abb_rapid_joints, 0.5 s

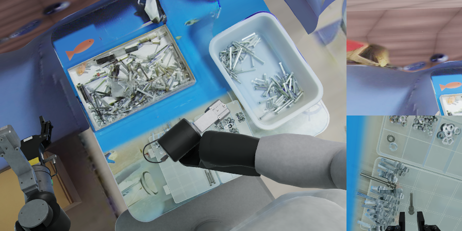R joints 8 6 -49 -65 117 -34 -62, 261 -45 35, 1 0 -100, -99 -12 -1, 16. L joints 9 15 9 -85 -13 17 -2, 479 230 195, 82 -12 -56, -15 -99 0, 70. Camera 164 38 1228, 15 -10 -98, -54 -84 0
T_ROB_R: MoveAbsJ [8.5,6.2,-49.3,-64.9,117.2,-34.4,-62.0], vmax, fine, tool0;
T_ROB_R: g_MoveTo 16.0;
T_ROB_L: MoveAbsJ [9.0,14.6,9.3,-84.5,-12.6,17.2,-1.9], vmax, fine, tool0;
T_ROB_L: g_MoveTo 70.4;

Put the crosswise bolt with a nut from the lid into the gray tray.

T_ROB_R: MoveAbsJ [9.8,4.8,-49.9,-58.8,120.5,-32.6,-57.5], vmax, fine, tool0;
T_ROB_R: g_MoveTo 14.8;
